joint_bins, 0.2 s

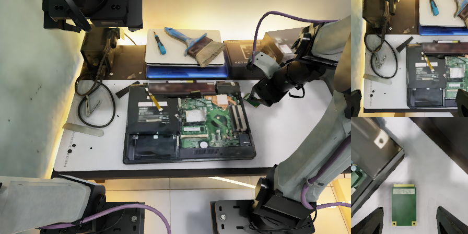R joints -21 101 54 -31 -22 -63, 331 -240 40, 31 28 -91, 69 -72 1, 52. L joints -17 74 91 -80 -8 -15, 267 125 310, 46 0 -89, 1 -100 0, 90. Camera -82 16 563, 54 -2 -84, -2 -100 1

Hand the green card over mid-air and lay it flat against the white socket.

129 130 126 132 128 130 148 128 128 128 128 128 128 255
